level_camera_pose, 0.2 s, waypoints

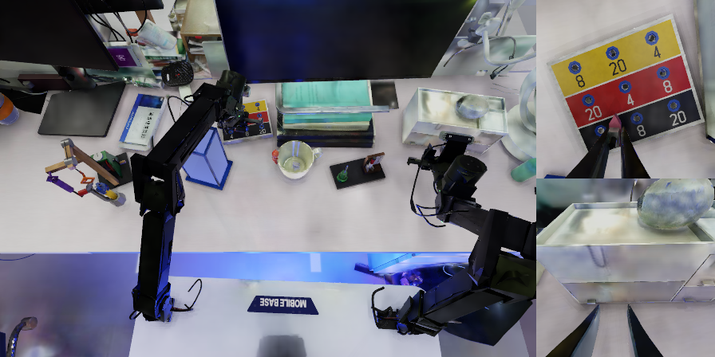R 436 799 417, 17 42 89, 98 0 -19, 27. L -126 818 516, 5 95 32, 99 1 -17, 11. Camera 866, -4 92 38, 100 4 0
R609700354517542589598500481027 L469705379505595532599501483011

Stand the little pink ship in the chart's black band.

R609700354516541590598500482028 L471703383502591541600501493000
